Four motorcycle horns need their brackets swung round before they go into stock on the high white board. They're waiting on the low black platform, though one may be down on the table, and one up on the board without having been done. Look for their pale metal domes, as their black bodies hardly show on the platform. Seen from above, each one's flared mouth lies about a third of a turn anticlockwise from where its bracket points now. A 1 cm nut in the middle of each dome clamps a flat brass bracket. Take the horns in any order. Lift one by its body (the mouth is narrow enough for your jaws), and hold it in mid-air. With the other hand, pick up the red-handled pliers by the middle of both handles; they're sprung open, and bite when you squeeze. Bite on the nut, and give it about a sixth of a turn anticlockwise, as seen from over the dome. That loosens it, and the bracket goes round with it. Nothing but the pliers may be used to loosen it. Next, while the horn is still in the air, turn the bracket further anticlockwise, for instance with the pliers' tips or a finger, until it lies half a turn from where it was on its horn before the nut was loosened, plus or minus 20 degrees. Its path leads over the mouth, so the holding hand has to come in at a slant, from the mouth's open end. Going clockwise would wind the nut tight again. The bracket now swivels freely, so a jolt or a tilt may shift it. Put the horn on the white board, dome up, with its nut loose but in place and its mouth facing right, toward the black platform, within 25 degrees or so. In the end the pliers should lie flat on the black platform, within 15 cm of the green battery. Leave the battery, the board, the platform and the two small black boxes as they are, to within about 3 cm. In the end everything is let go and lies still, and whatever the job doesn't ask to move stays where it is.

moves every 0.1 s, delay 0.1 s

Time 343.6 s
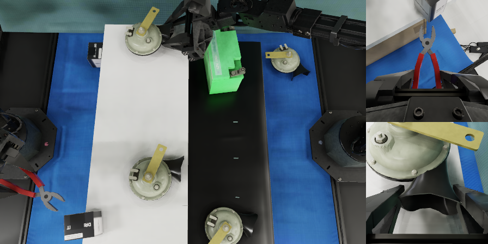C574 R488656352414550509509498600050 L418651261538589475551502586047

R501502501498499500518 L502506498503500502500
R501503501 L502506498503500502500
R501504501 L502503498
R501503501 L501502498
R500501500
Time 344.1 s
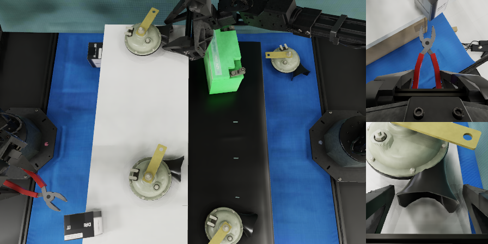C574 R488656353414550508508499600067 L419653261537590478551500586047

hold
hold
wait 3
R511493499 L506500495
R522487499 L511500490
R532482498500502500500 L515499488
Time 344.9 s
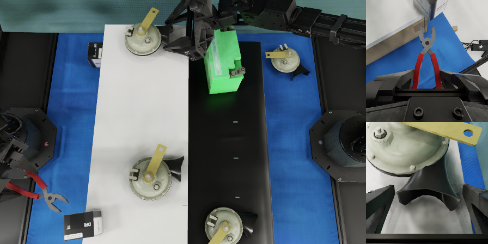C574 R490656352414550507508500600067 L420654259536591478551500586047

R535480498500503500500 L517497488
R537486497499506499500 L515496490
R538493496498509497500 L513496492
R539497495498510496500 L512495492
R538499495498511495500 L512495493
